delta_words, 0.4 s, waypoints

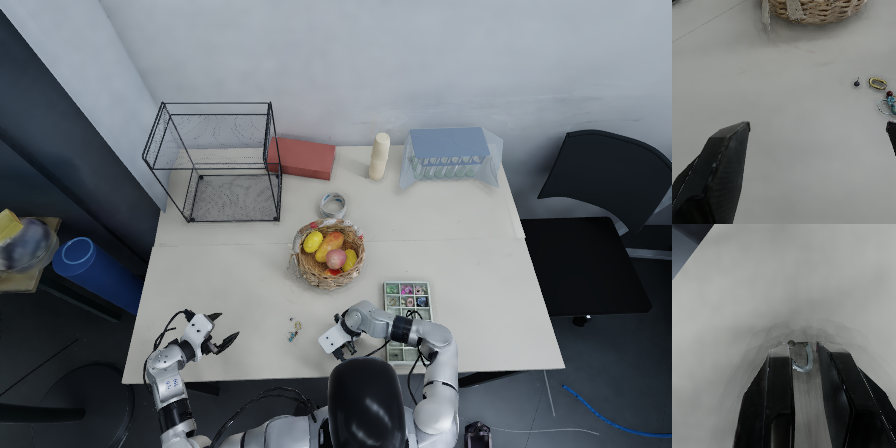R 9 1043 186, -40 86 -30, -60 0 80, 12. L -257 912 215, 58 50 64, 74 -1 -67, 63. Camera 1056, 1 88 48, 100 -1 0

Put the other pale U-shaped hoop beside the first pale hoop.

R right 5 up 30 tipright 1 close 12 L right 1 ccw 1 open 1
